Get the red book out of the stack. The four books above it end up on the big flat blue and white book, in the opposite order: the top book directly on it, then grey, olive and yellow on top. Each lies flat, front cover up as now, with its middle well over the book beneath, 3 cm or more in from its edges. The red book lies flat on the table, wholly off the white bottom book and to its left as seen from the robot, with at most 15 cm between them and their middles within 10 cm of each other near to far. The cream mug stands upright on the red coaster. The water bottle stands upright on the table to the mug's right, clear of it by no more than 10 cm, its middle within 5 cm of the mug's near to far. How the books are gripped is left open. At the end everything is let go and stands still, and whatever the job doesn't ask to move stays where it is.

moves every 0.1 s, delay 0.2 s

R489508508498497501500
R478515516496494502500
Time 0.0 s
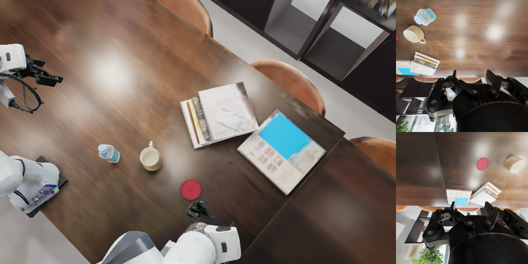C572 R516707251530588537422500563088e410662145 L378708364530589535423500564088e292662242

R460527530493490504492
R446535540492487505492
R437541547490485507487
R433543549490485507494
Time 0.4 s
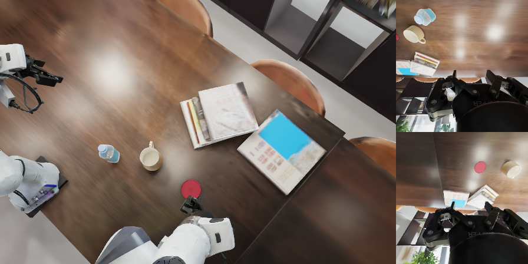C572 R510712256527590535418502558084e412661144 L378708364530589535423500564088e292662242

R433544550489484507489
R435544552489484507494
R436544553489484507489
R437544554489485508495
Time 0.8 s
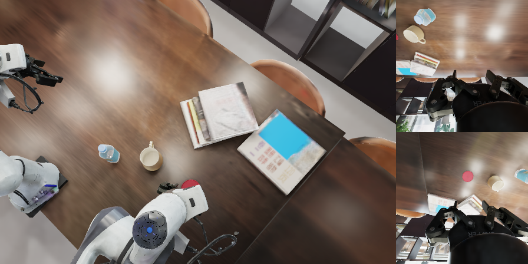C572 R490725269516594529410503543072e421655146 L378708364530589535423500564088e292662242

R436542556489485508489
R436541558489485508494
R435542559488485508489
R434543559488485508494
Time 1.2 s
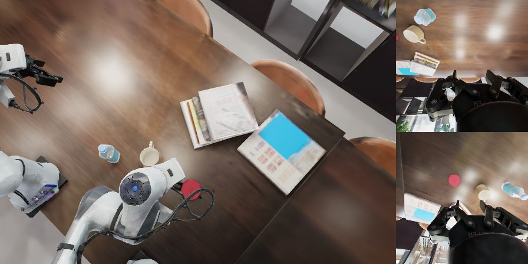C572 R470738282507598520403501526061e432644158 L378708364530589535423500564088e292662242

R434545560488485509489
R434547560488485509494
R445550551490488508493
R457554543493491507500
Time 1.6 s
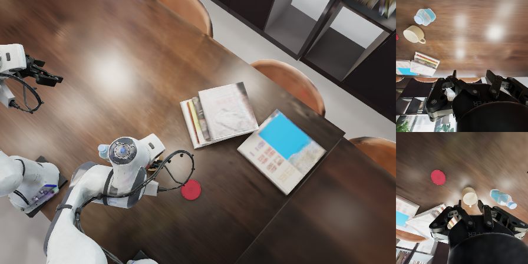C572 R451751295499600509400498509050e441637182 L378708364530589535423500564088e292662242

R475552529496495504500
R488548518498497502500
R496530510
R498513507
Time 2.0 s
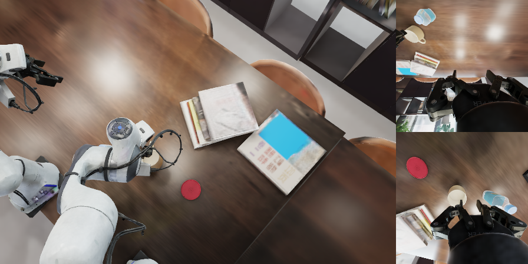C572 R439766305492600501400492501045e446636205 L378708364530589535423500564088e292662242

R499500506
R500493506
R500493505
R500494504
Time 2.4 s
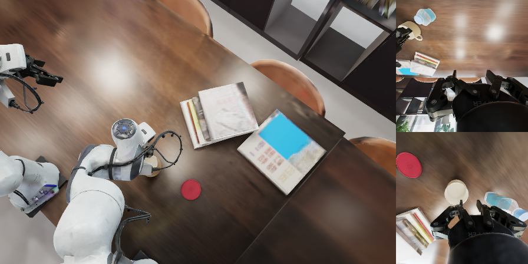C572 R438775306491600499400491500045e449638213 L378708364530589535423500564088e292662242

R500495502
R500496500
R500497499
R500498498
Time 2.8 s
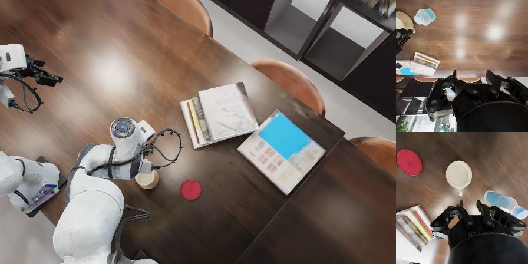C572 R438774308492600500400492499045e449638213 L378708364530589535423500564088e292662242

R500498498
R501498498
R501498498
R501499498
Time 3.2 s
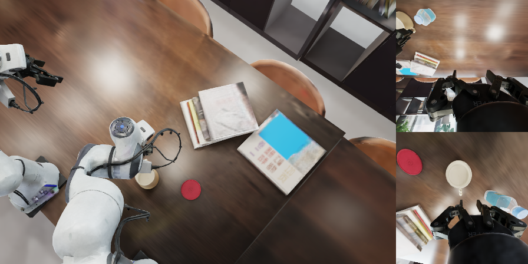C572 R438774308492600500400492499045e448638213 L378708364530589535423500564088e292662242

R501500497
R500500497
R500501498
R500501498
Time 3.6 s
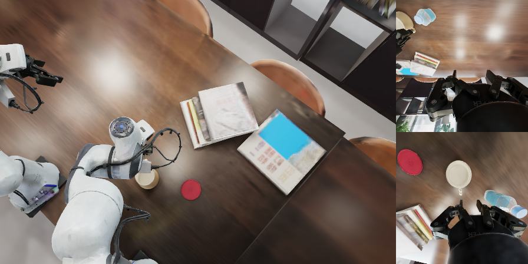C572 R438773308492600500400492499045e448638213 L378708364530589535423500564088e292662242

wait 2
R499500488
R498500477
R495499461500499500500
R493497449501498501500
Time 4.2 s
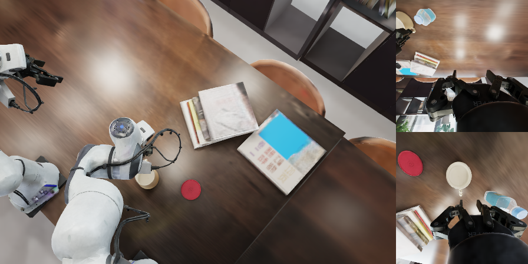C572 R438773307492600500400492499045e448638213 L378708364530589535423500564088e292662242

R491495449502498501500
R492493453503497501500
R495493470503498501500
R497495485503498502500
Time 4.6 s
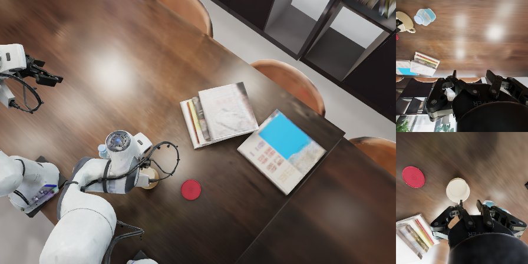C572 R437774295493600497400493499045e446636204 L378708364530589535423500564088e292662242

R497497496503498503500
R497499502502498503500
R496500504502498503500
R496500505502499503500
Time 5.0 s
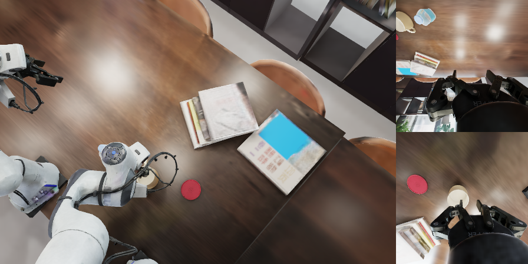C572 R437773287494600498400494498045e443635195 L378708364530589535423500564088e292662242

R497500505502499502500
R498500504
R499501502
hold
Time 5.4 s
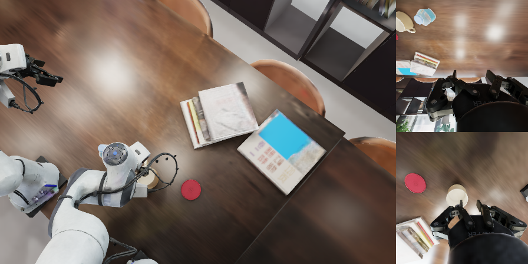C572 R436772287492600499400492497045e443635194 L378708364530589535423500564088e292662242

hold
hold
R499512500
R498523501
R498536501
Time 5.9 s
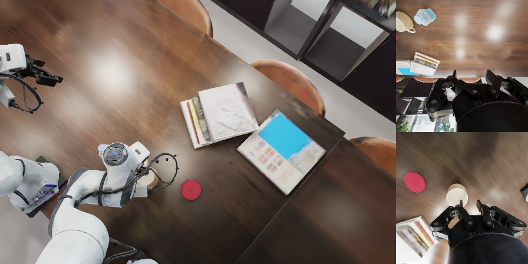C572 R436772288492600500400492497045e443635194 L378708364530589535423500564088e292662242

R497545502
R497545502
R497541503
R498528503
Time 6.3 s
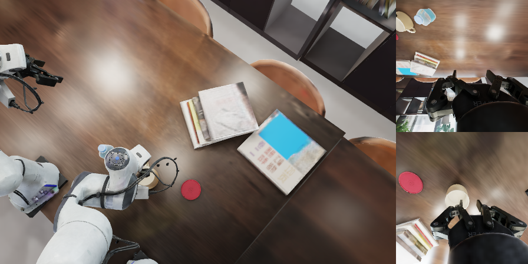C572 R436778288493600502400493497045e444636199 L378708364530589535423500564088e292662242

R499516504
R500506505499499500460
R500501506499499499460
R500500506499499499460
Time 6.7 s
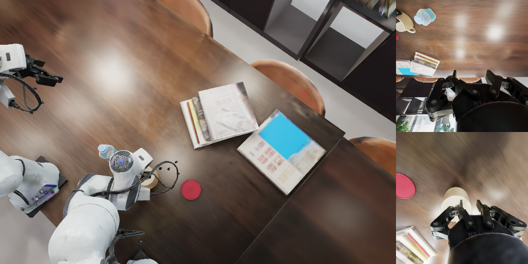C572 R435788287491600500400491498045e446637210 L378708364530589535423500564088e292662242

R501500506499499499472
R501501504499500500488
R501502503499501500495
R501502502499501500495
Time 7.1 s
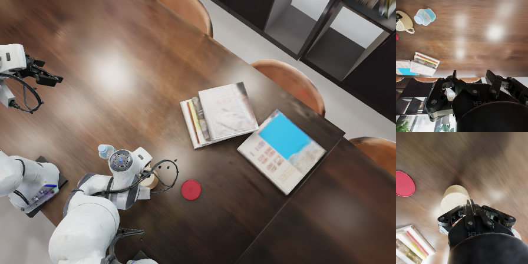C572 R435788288492600501400492496005e446638210 L378708364530589535423500564088e292662242

R501502502499501500495
R500502501
hold
hold
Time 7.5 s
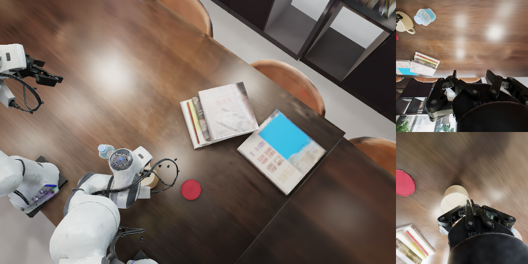C572 R435788288492600501400492496005e447638211 L378708364530589535423500564088e292662242

hold
R500489499
R500477499
R512468497500503500495
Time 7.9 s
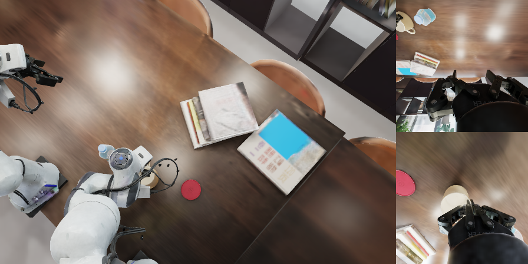C572 R435788288492600500400492497005e447638211 L378708364530589535423500564088e292662242

R524459496501507500495
R546462492502513499495
R563469487503519499495
R573477483503522500495
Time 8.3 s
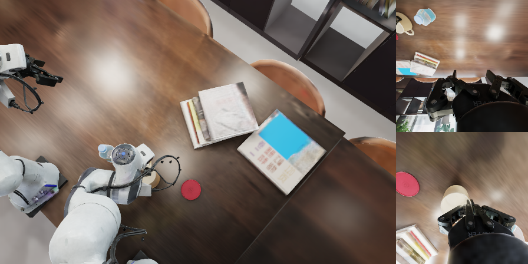C572 R438784289492600497400492500005e447637208 L378708364530589535423500564088e292662242

R576485479503523500495
R575488478502523500495
R572489479502523500495
R562492482503519499495
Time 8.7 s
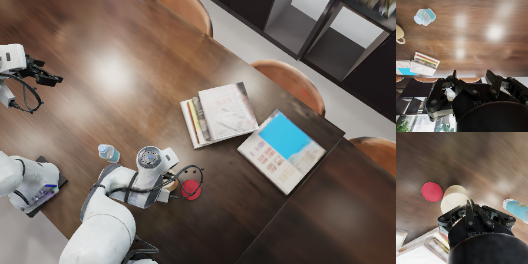C572 R458780287492600500402492519005e448636203 L378708364530589535423500564088e292662242

R553496485502516499495
R531504490502510499495
R515513495502506499495
R503512499502502499495
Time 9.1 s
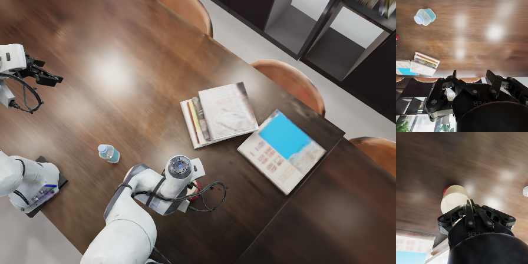C572 R481780282491600502410492542005e452636203 L378708364530589535423500564088e292662242

R499509500
R498503501
R498497502503500499495
R498494503503500498495
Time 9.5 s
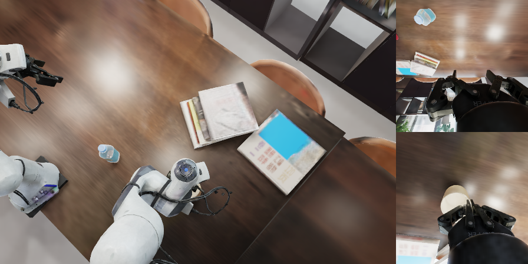C572 R483785281491600501411492545005e455637206 L378708364530589535423500564088e292662242

R498493503503500498495
R498493501
R497494499
R498494497
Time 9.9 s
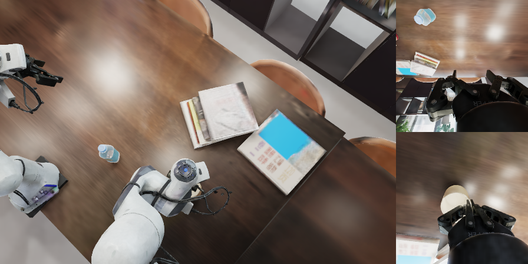C572 R483785282492600502411492545005e455637206 L378708364530589535423500564088e292662242

R499495496
R500496496
R500497496
R500499498
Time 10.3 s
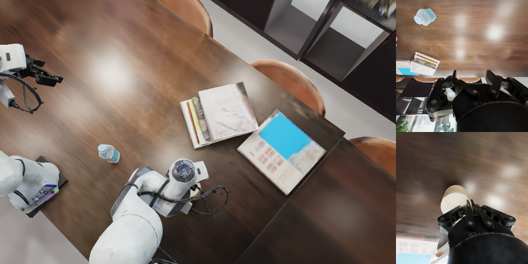C572 R483784282493600503411492544005e454637206 L378708364530589535423500564088e292662242

hold
hold
hold
hold
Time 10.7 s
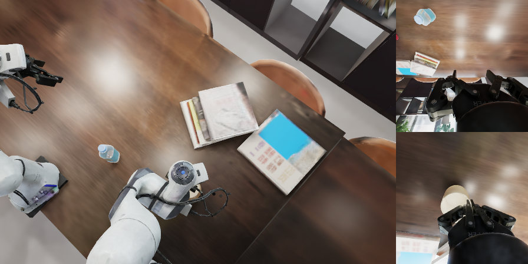C572 R483783281493600504411492545005e453636204 L378708364530589535423500564088e292662242

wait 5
R500504502
R501507503
R501511503
R501514504
R501516504 L514507503498501498500
R500517504 L528513506495503496500
R500513504 L552524510491505492495
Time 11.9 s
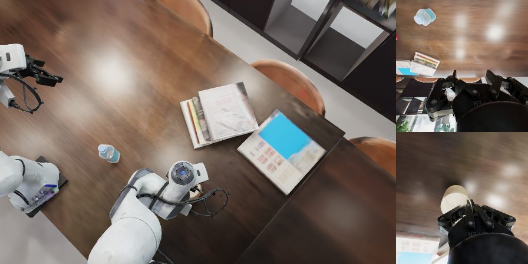C572 R483784281494600504411493545005e454636205 L378708364530589535423500564088e292661243

R500510504 L571533514487507490495
R500506505500500501529 L584540518484509489492
R500505505500500501529 L589543521483510489500
R500489505500500501529 L590542525483510490494
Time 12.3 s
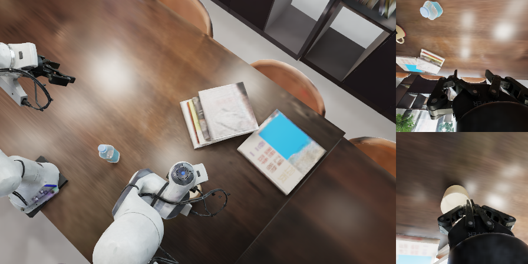C572 R483787281494600504411493545005e455637207 L390714366538588529426511567083e294654252

R500474503500500502517 L590541528484510490500
R503454505500502502500 L590540529485510490494
R507436506500503501500 L589539529486509490500
R523438518502510500500 L589538529487509490494
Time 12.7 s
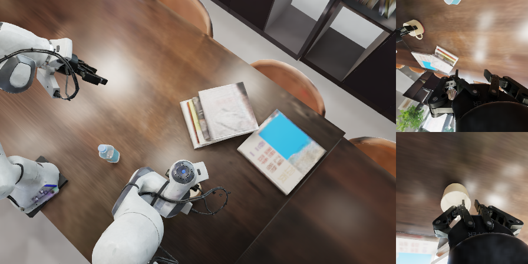C572 R483785283494600504411492545034e455637206 L415726370552585508436533570077e305641280

R538448527504517499500 L589537530489509490500
R557468539504523498500 L589537530489509491494
R569486548504527499500 L590537530490510491500
R576498557503529499500 L591539532490510491494
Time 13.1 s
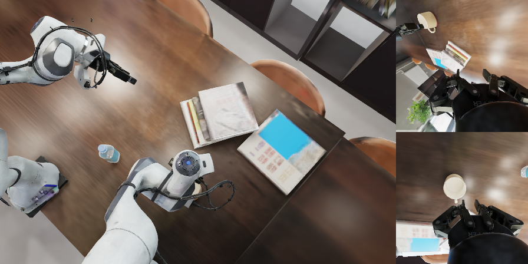C572 R489767291494599511417489554034e451636198 L440738375564576489448553567071e331637300

R581506565503530499500 L591543531490510490500
R582510570504531499500 L589545531489510490494
R583512572504531500500 L588546530488510489500
R581513570505530500500 L587544530487510488494
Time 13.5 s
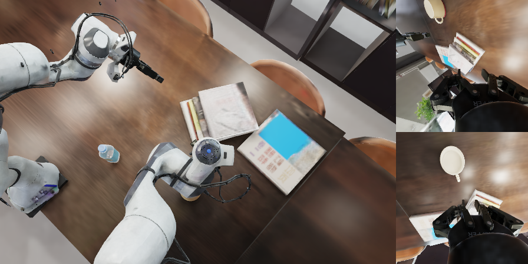C572 R509760307501598519437486576034e458637207 L465748380570566474460567563065e366646307

R579513567505529499500 L588541529486510487500
R565524556503523499500 L584540526487510487494
R552535545502518499500 L581541523487509488500
R532551531500511499500 L565546516489507491500
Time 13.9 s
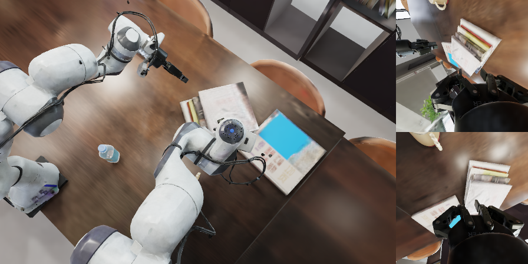C572 R530761326508597525463480591034e469644222 L489761386574554459474578557059e387669322

R519562520499506499500 L550549509491505493500
R510559511 L532549501494503496500
R507551506 L520544497496502497500
R506538503 L513532495497500498500
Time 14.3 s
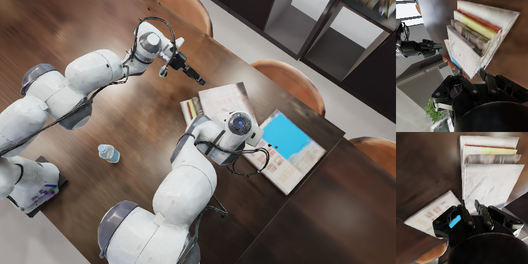C572 R539773335511596526475478594034e476653234 L507777390575543450485585551055e394694335

R506529502 L510521496498500498500
R506519501 L508508500
R505512501 L506500503500499497500
R505509501 L505496506500498497500
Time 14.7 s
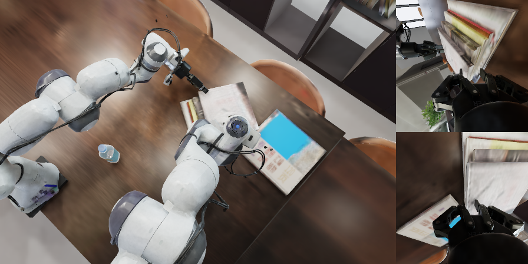C572 R539783336511596525475478594034e479658239 L509789387574542447486586549055e395706337

R504508500 L504495506500498497500
R504508500 L504495506500498498500
R504509499 L504496505500498498500
R504508499 L503496504
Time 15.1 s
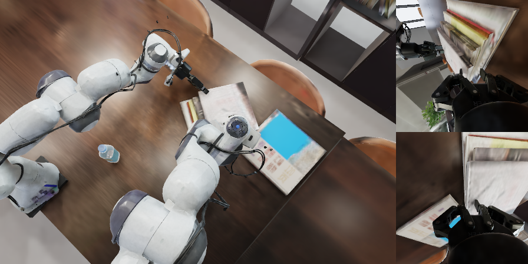C572 R540784337512596525475478594034e479659240 L510790386574542447486586549055e395707337

R503508499 L502498502
R503508499
R502508498
R502507498
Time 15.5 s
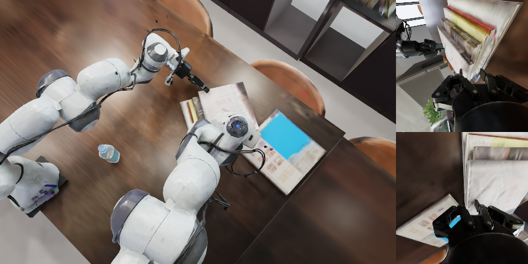C572 R540784337512596525475478594034e480659240 L511789388575541448487587548055e395707338

R501507498
R501507497
R500504500502500501500
R499501504505500502500
R498498507508500503500
R496495509510500504500
R494495512508499503500
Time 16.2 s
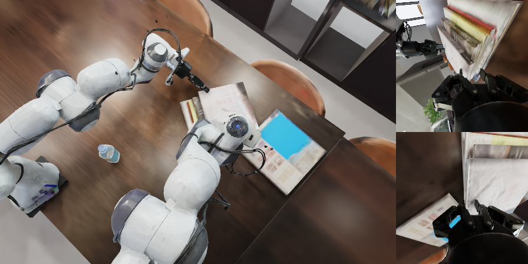C572 R541784338512596526475478594034e480659240 L511789388575540448487586549055e395707338

R492495513506498502500
R490494517504498501500
R488494522504498501500
R487494526504498501500
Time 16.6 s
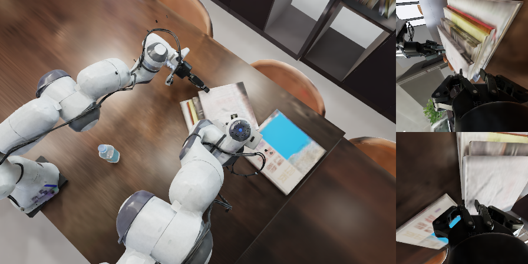C572 R541784339511595531477472593034e483660239 L511789388575540448487586549055e395707338

R486494529504498502500
R486495530503499502500
R487495529503499502500
R487495528502500502500
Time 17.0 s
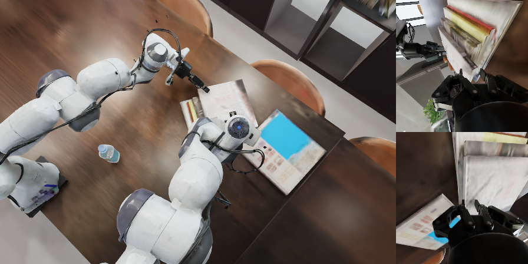C572 R540784343511594532476471593034e482661241 L511789388575540448487586549055e395707338

R487495527
R489495521
R491495516
R492495511 L500498500496500499500
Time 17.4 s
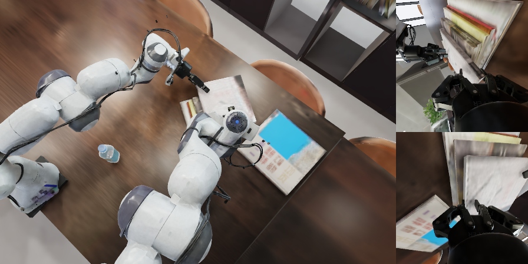C572 R539784349510594533476470592034e482663243 L511789388576540448487586549055e395707338

R492495510 L500495500493501498500
R492495509 L500492500490501497500
R492495509 L500490501487501497500
R494488501 L500487502487501497495
